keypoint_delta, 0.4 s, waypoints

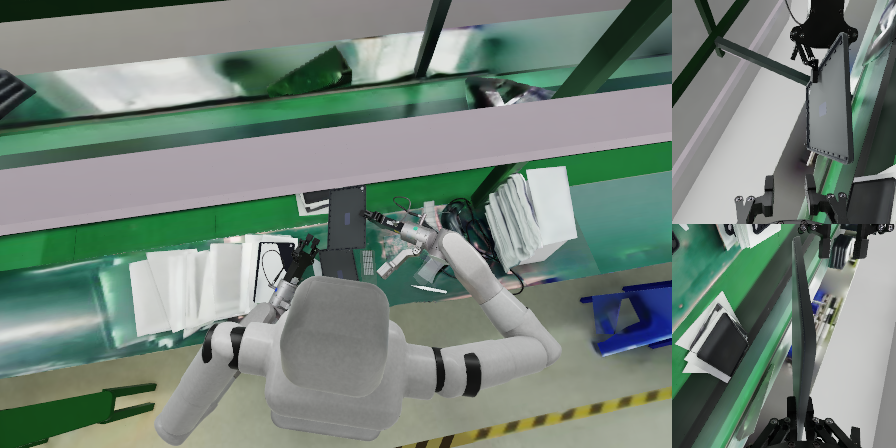R 98 953 403, -80 35 49, -41 -91 -2, 6. L -55 970 324, 46 -22 86, 44 90 -1, 30. Camera 1210, 1 93 36, 100 -2 0

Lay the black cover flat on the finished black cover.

R522597436484492478491503477 L413500480498496500504503499
